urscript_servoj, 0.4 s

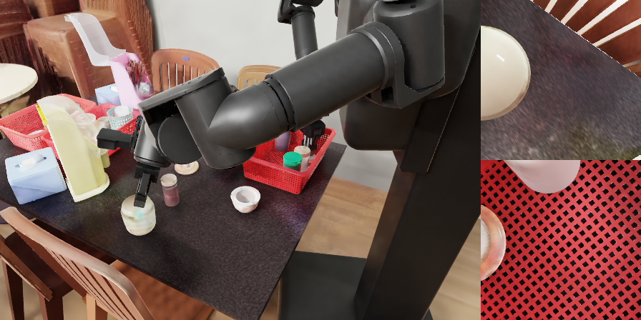R joints 96 -115 -21 -133 -94 12 -47, 74 -273 32, -1 0 -100, 50 -87 0, 14. L joints 104 149 77 -83 138 11 60, 519 118 112, 32 6 -94, 19 -98 0, 102. Camera 169 759 700, 12 -81 -57, -99 -14 0
servoj([1.6808, -1.9985, -0.3703, -2.3187, -1.6359, 0.2150, -0.8152]) # right
rq_move(223) # right
servoj([1.8222, 2.5960, 1.3362, -1.4504, 2.4047, 0.1943, 1.0452]) # left
rq_move(12) # left

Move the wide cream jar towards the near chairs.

rq_move(251) # right
servoj([1.8198, 2.5835, 1.3287, -1.4603, 2.3820, 0.1906, 1.0359]) # left
rq_move(10) # left
